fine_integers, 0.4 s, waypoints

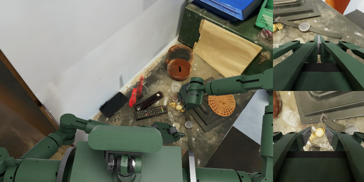R 492 -260 51, 23 0 -97, -88 -43 -20, 43. L 318 -254 20, 22 -69 -69, -95 -30 0, 0. Camera -123 -34 1145, 53 3 -85, 5 -100 0
49202,-25962,5143,-25457,16055,-2958,4293,31752,-25352,2037,20394,-14901,8769,0

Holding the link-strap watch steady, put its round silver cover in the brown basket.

38669,-24981,4945,-25897,17682,-105,4427,31752,-25354,2037,20392,-14900,8768,0
